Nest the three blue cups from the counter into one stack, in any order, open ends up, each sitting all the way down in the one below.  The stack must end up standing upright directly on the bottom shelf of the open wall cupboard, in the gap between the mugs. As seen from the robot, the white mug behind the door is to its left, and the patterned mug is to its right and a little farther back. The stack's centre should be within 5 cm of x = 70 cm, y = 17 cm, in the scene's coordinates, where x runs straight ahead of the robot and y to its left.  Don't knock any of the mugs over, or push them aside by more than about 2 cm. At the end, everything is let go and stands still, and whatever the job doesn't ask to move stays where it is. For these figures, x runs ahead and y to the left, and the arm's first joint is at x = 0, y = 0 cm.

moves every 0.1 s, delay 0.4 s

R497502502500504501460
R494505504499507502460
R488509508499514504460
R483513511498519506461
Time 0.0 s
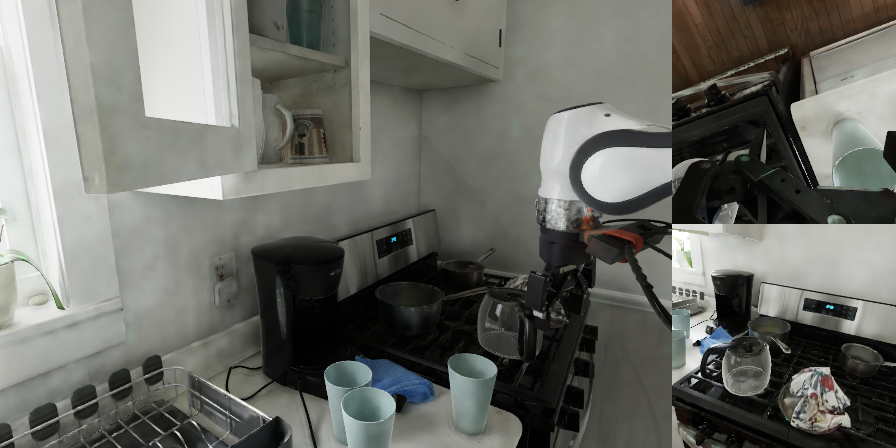C511 R590576401505600507413508451087e657502299

R480516514498523507471
R478518516497525507481
R477519516497526507491
R477519516497526507500
R478518516497526507500
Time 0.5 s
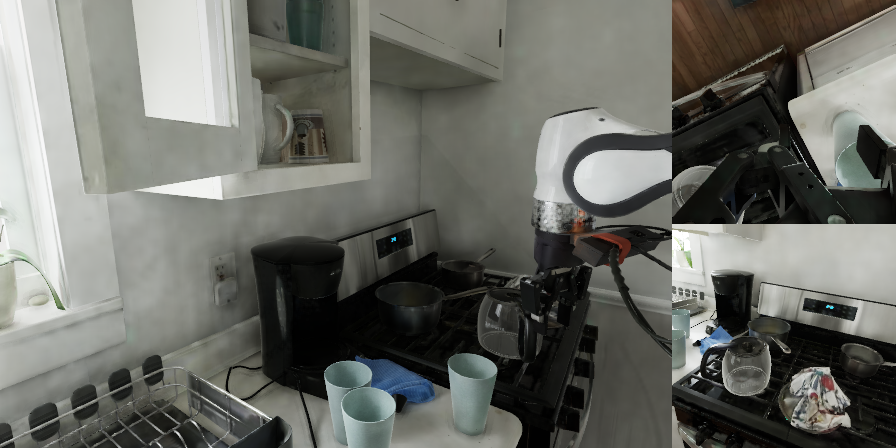C511 R587579403502600505407503464044e654500301

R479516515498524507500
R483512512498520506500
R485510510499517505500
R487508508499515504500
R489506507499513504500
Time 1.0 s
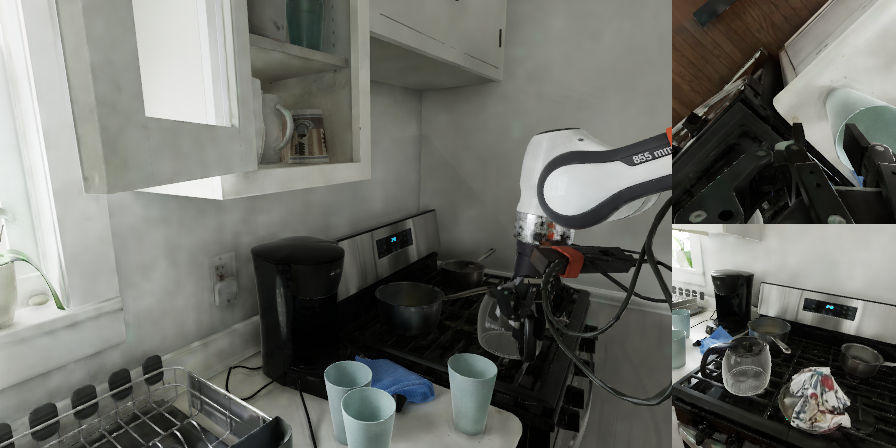C511 R579585408494600503400494494035e647495307

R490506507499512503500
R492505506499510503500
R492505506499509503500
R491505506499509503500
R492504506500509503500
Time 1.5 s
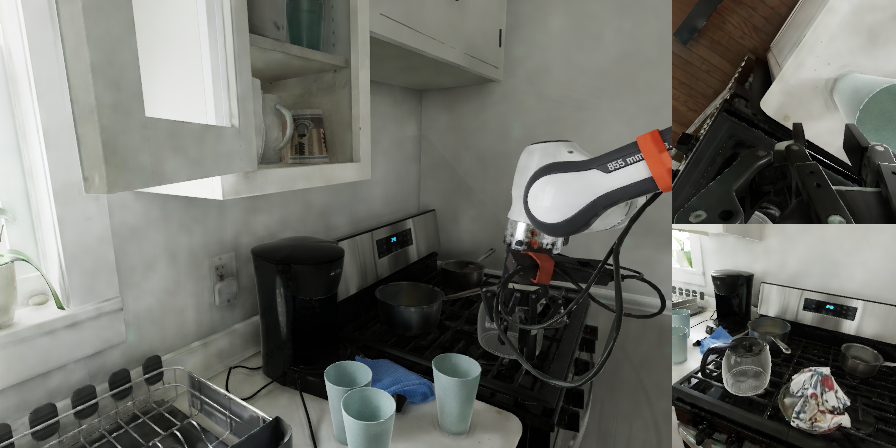C511 R576589411490599502401490510035e644493310

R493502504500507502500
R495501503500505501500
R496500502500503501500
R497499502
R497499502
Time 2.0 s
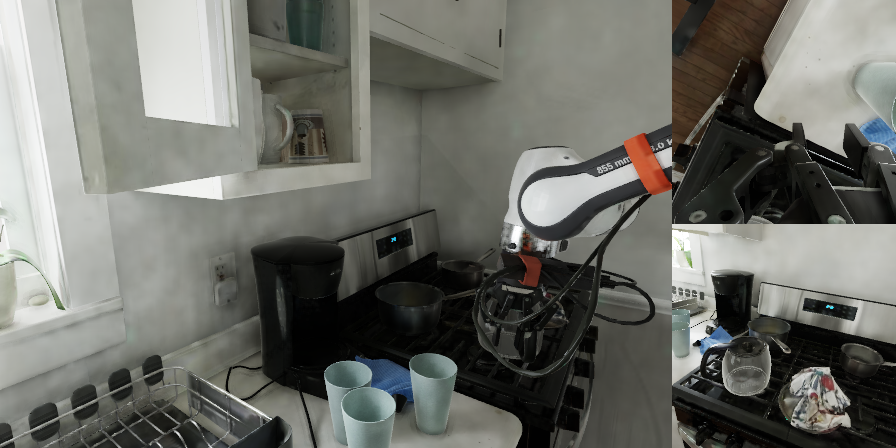C511 R574590413488599503402488519035e642492312

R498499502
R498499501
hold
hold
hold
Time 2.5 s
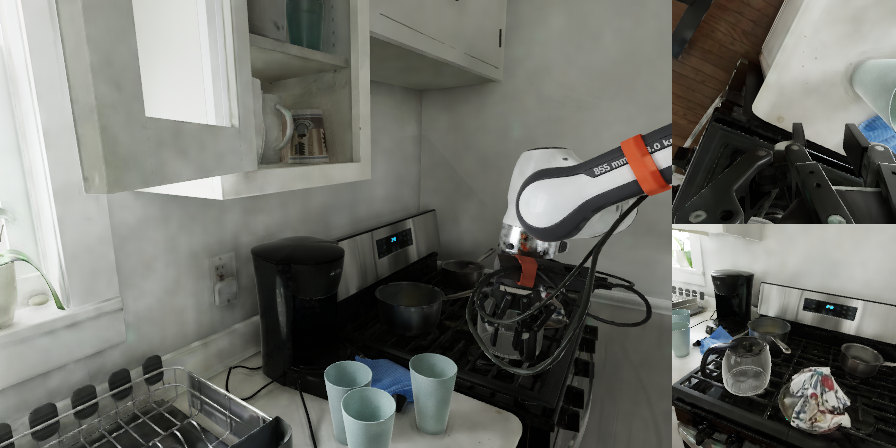C511 R573591413488599503403487521035e641491312

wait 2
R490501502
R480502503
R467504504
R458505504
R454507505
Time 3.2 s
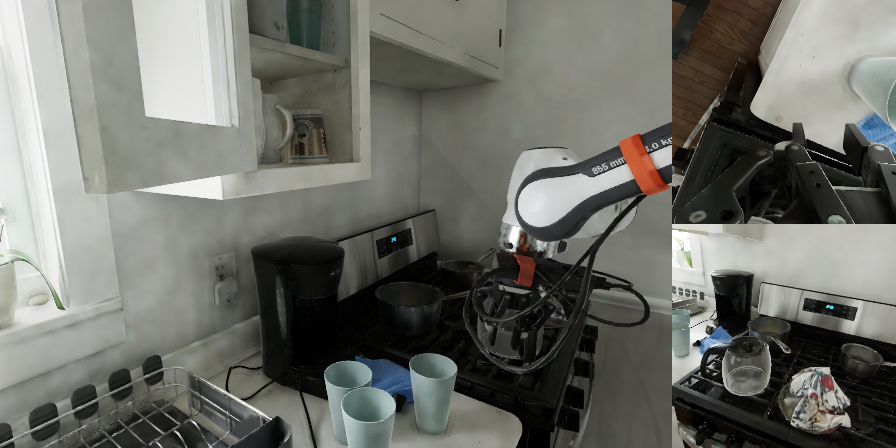C511 R572590413487599503403487521035e640491313

R453509505
R464514504
R475518503
R486520502
R492520500
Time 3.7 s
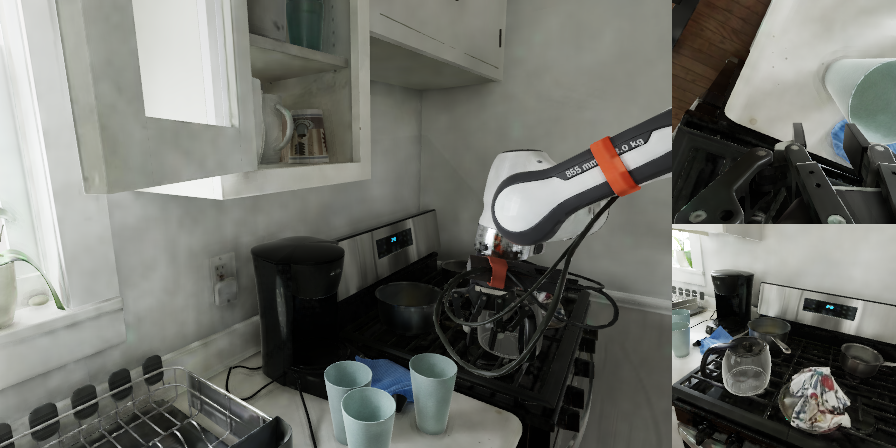C511 R559592415487599504403487521035e635489320

R495518499
R496518498
R497519497
R497520496
R498521495
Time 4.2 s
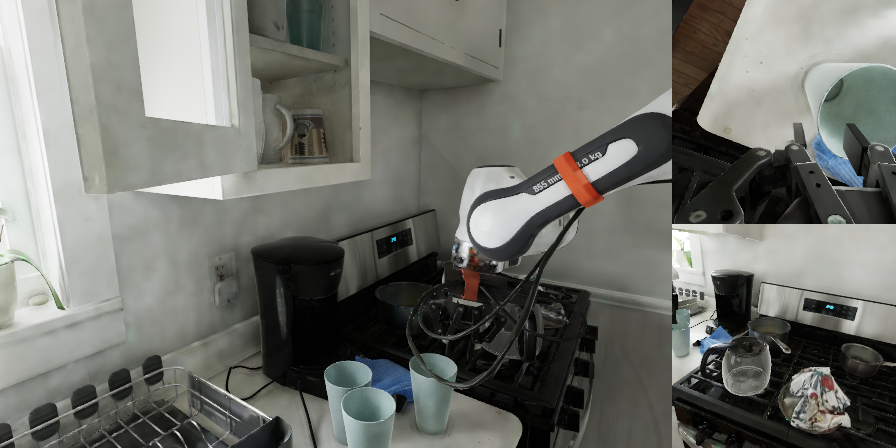C511 R553598417488599503403487521035e630487328

R499521495
R500515494500500500464
R501510494500500500464
R501505494501500500467
R502502494501500501477
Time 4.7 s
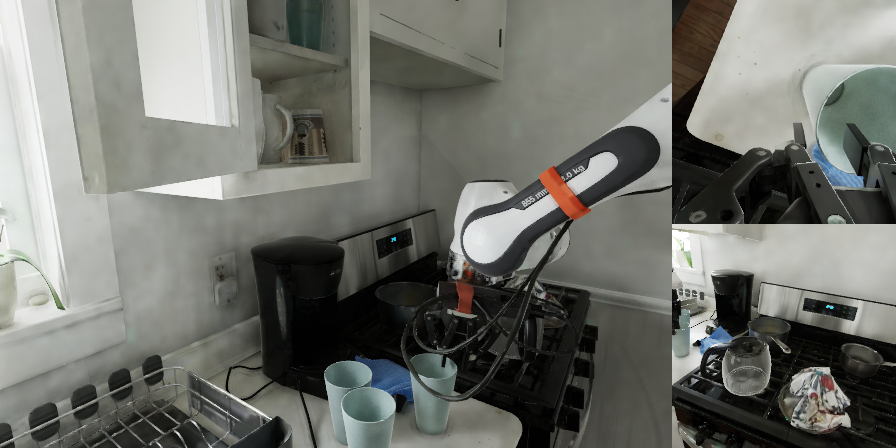C511 R552605417488599503403487521035e627486332

R502501494501500501487
R503501494
R503501494
R504501494
R504501495
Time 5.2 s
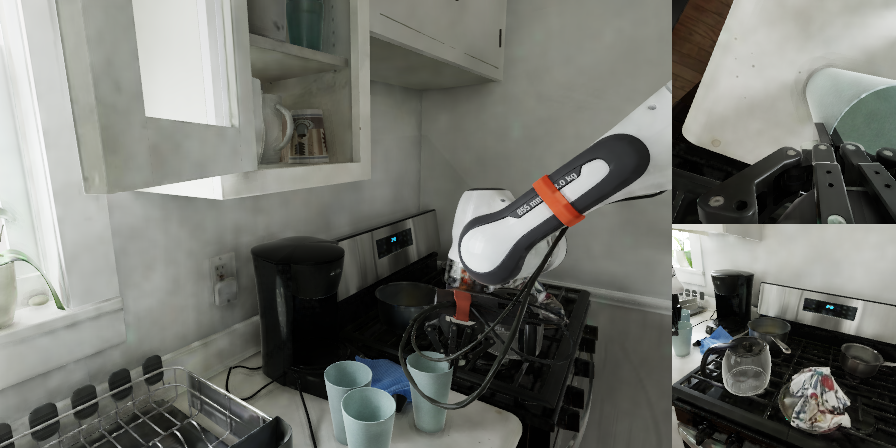C511 R551607417487599502403487522003e626486334

R504501496
R503500498
hold
R500490500
R499479500
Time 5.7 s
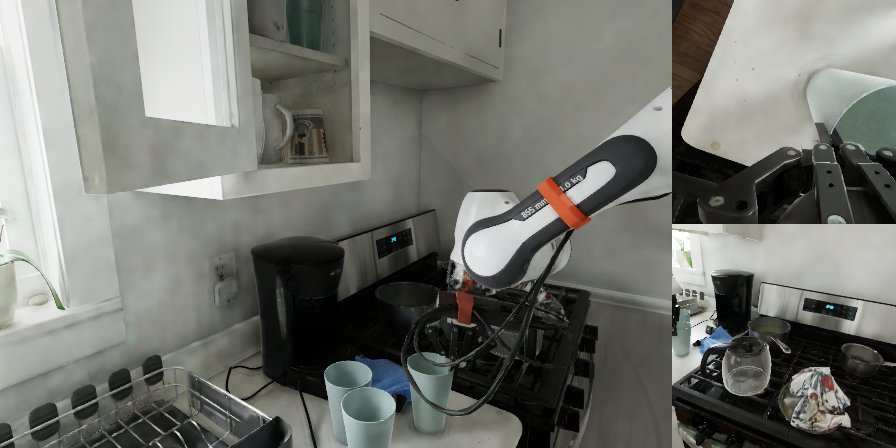C511 R551607416487599503403486522003e627486333

R497460498500501499497
R495442497500502499497
R490427495500505499497
R487420494500508499497
R480422488500509499497
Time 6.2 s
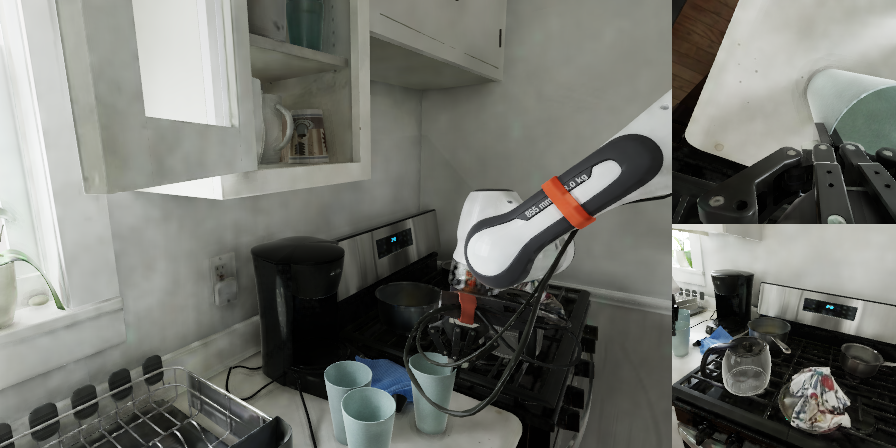C511 R552605415487599503403486522003e629487330

R475427483500510498497
R470442479500509498497
R466456477500509498497
R466467477500508498497
R467478478499507498497
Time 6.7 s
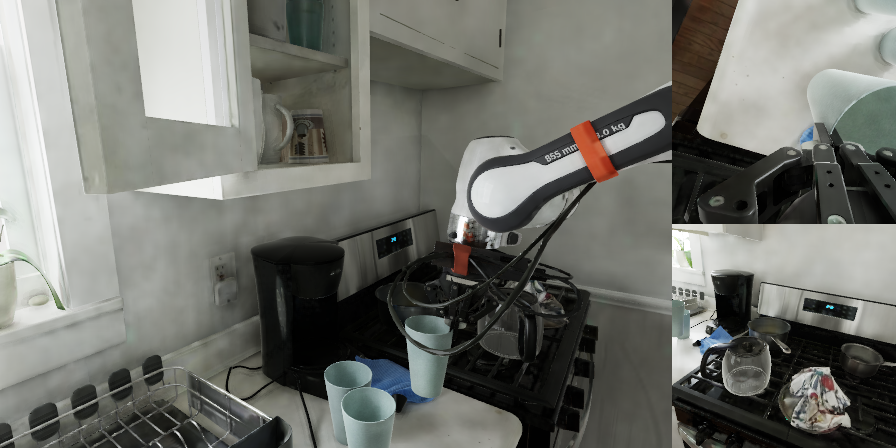C511 R547580411486599504406485531003e634488321

R470484481499506498497
R474488484499505498497
R477491488498504498497
R479492491498503499497
R483493495498502499497
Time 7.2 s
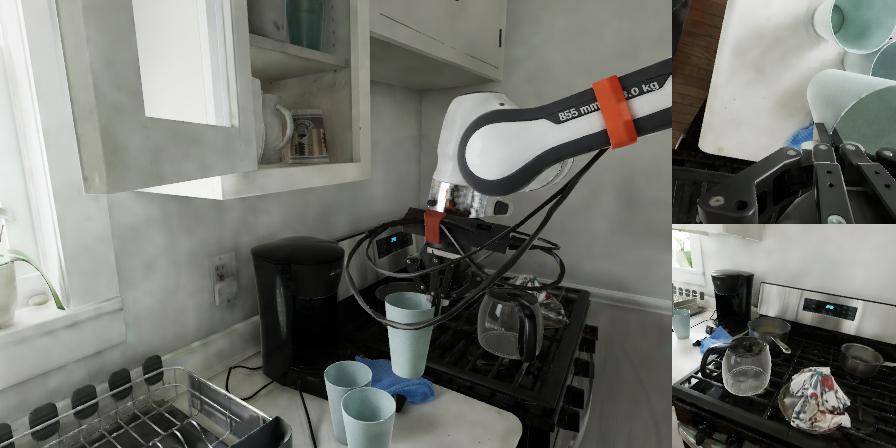C511 R536569401487599507409485540003e635489317

R485494497498502499497
R485494497498502499497
R484494496498502499497
R483494496
R483494495
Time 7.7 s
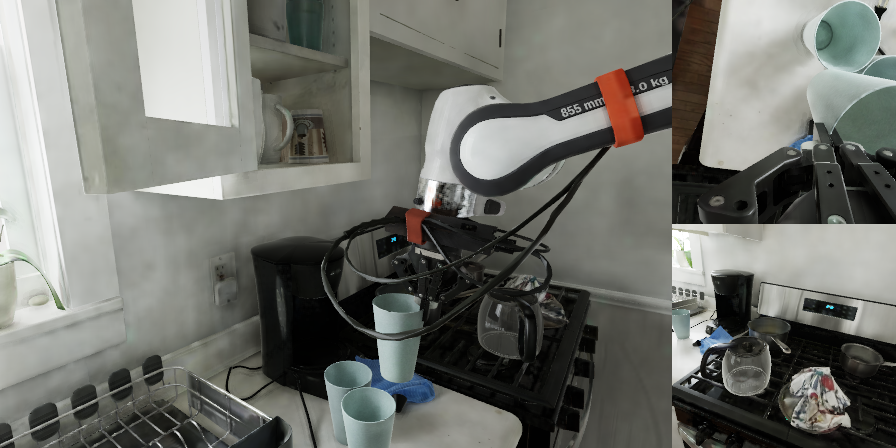C511 R532569397487599508411485543003e634489316

R484494496
R486494498
R488493500
R489493502
R490494502
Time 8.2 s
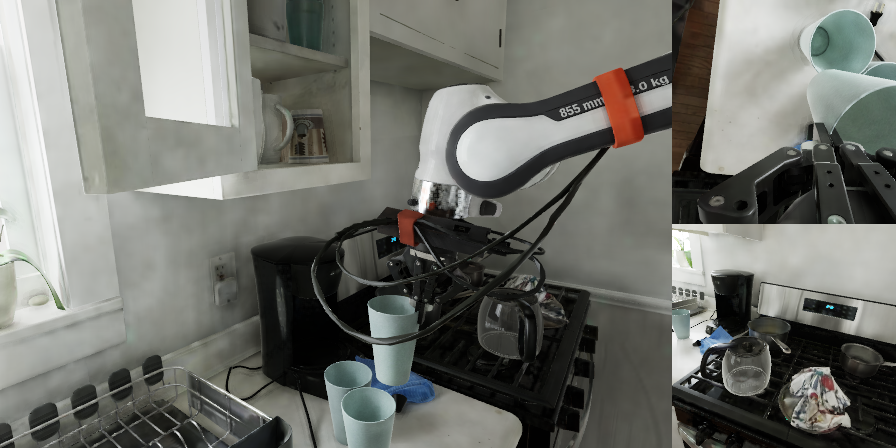C511 R529569394487599508412485545003e633489317

R490494502
R491494502
R492495502
R495496502
R498498503
R500499502
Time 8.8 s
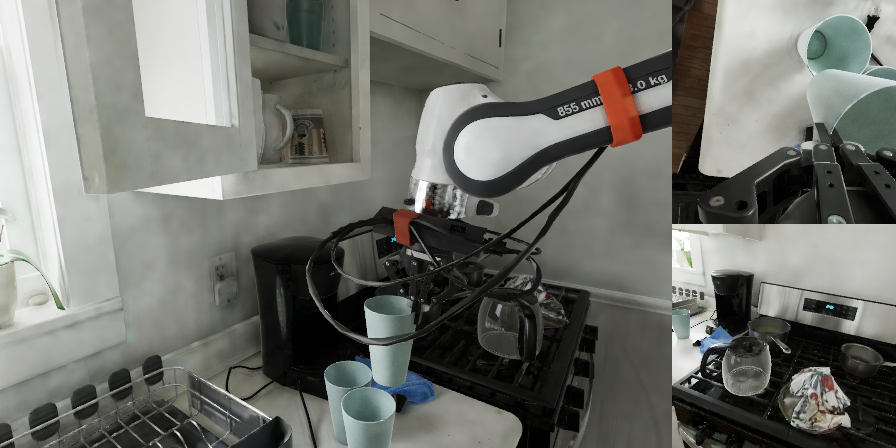C511 R528568394487599507412485545003e633489318

R502500501
R502500500
R502500500
R502500500
R502500500
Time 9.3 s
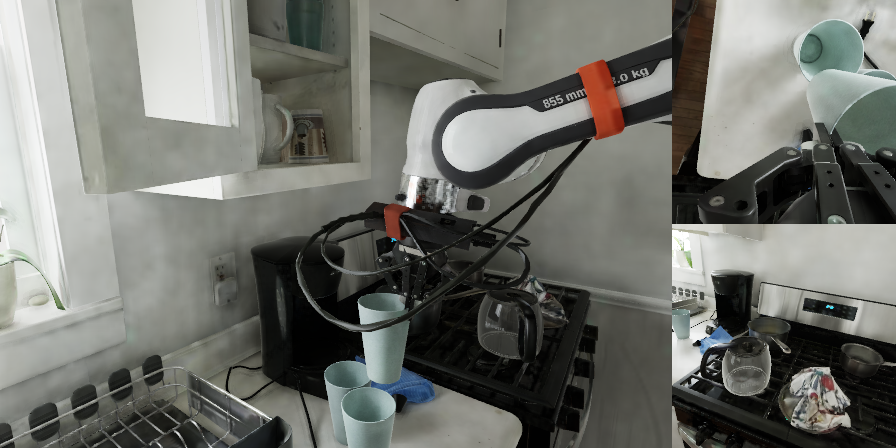C511 R526567395488599506412487545003e631488320

R502500500
R502500500
R502500500
R502500500
R502500500
R502500500
R502501500
R502501500
R502502500
R502502500
R502501500
hold
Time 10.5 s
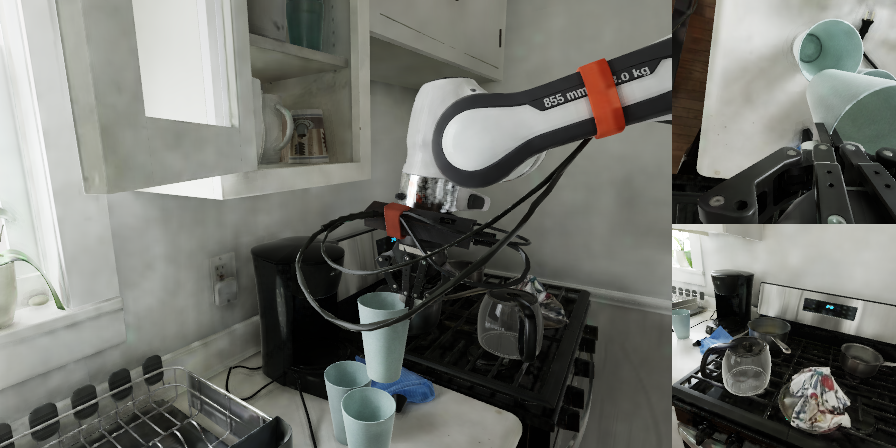C511 R526567394488599506412487545003e631488319

hold
hold
hold
hold
hold
R491500493500500499497
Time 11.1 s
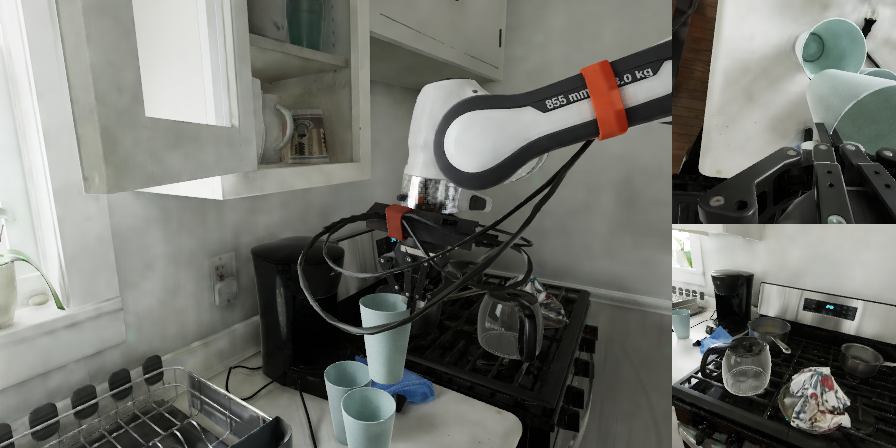C511 R526567394488599506412487545003e631489319

R482500485501500499497
R472507477502501499497
R465512473
R468511480502501500497
R476522490
R483533499
R488534504
R491542504
R493545503
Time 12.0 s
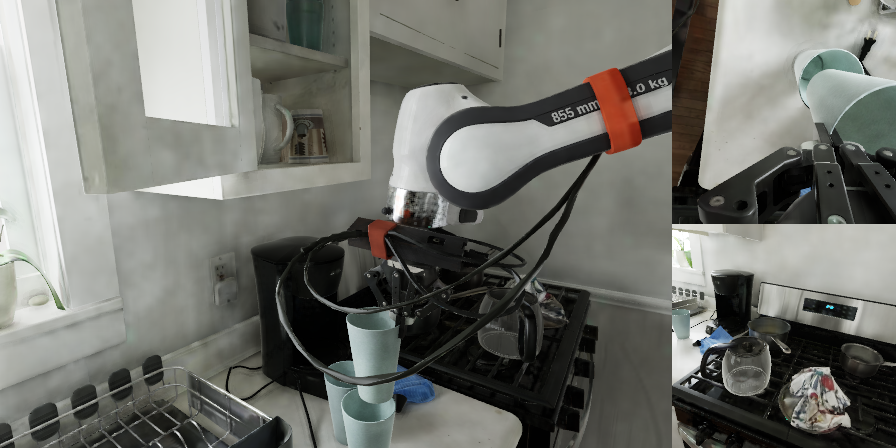C511 R520571385490599509411487545003e629489318

R493539502
R494541501
R493542502
R493537502
R493531502
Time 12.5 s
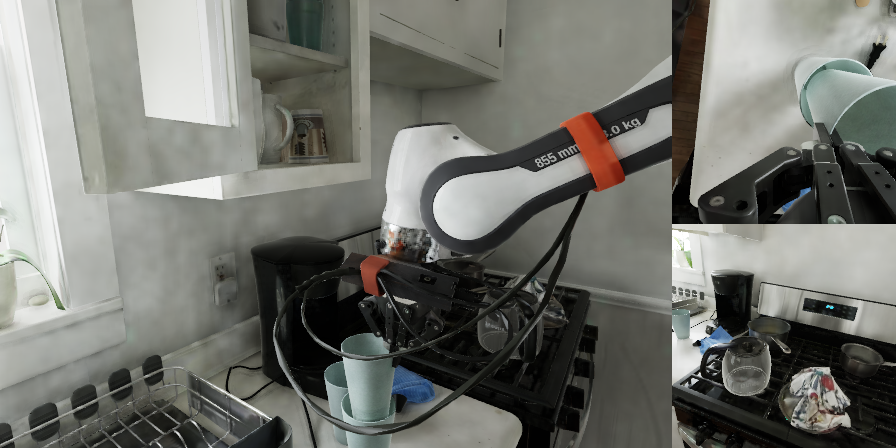C511 R519585386490599508411488545003e626488322

R493524502
R492519502
R492513501501501501519
R492508501501501501519
R492505500501501501518
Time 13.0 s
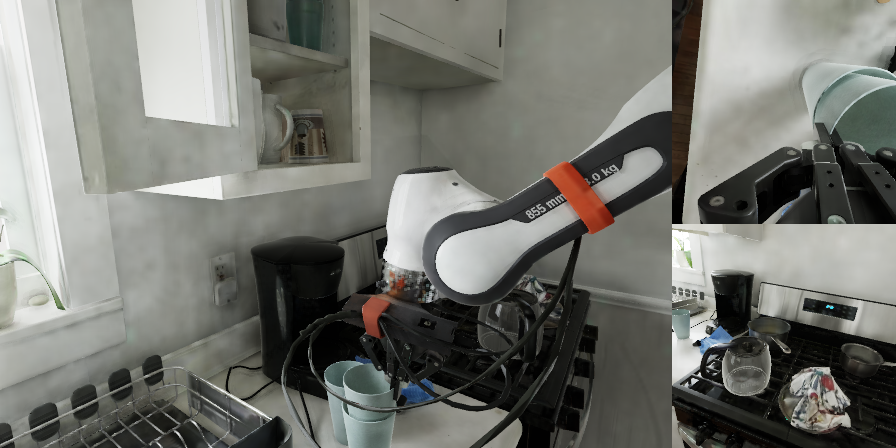C511 R519597386491599508411488545003e623487326

R493503500501501501508
R493503500
R494503500
R496503501
R497501501
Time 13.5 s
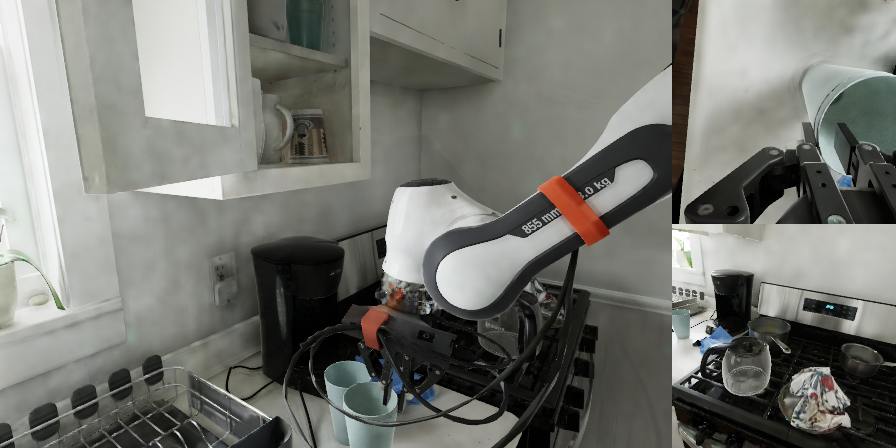C511 R519600386491599509411488545022e621487328

hold
hold
R499498500
R499505500498500501500
R499512499497500501500
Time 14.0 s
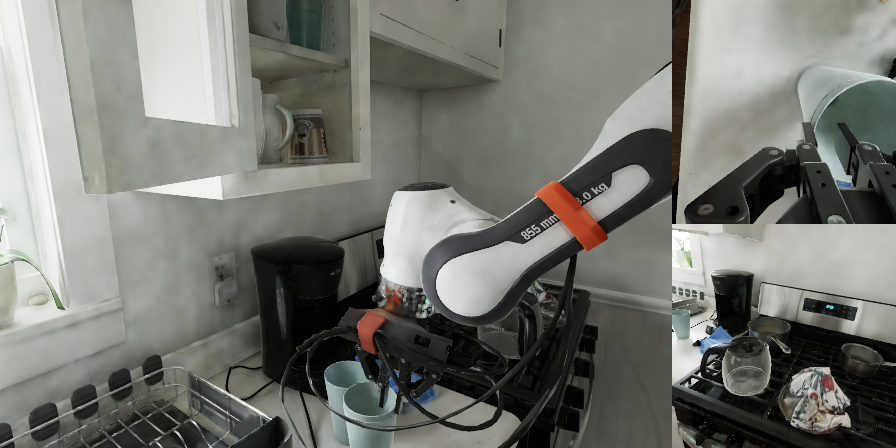C511 R518601386490599510412487545022e621487329

R499516499497500501500
R500518499496500501500
R502520498496500501500
R502522497496500501500
R503522497496499500478
R505522496496499500478
R506521495496499499480e494500510
